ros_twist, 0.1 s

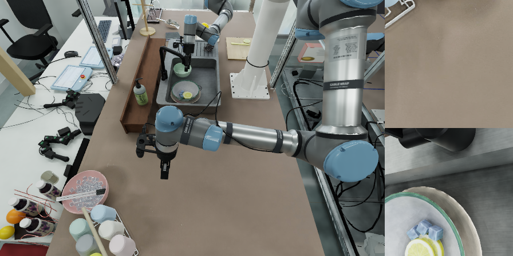R 447 31 151, 6 44 -90, -11 -89 -44, 88. L 493 788 275, 13 2 -99, 3 -100 -1, 87. Camera 378 1117 1003, 2 -58 -81, -100 -4 1

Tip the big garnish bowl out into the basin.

right_twist: {linear: {x: 0.002, y: -0.004, z: 0.000}, angular: {x: 0.00, y: 0.00, z: 0.00}}
right_gripper: {position: 0.088}
left_twist: {linear: {x: 0.000, y: 0.000, z: 0.000}, angular: {x: 0.00, y: 0.00, z: 0.00}}
left_gripper: {position: 0.087}
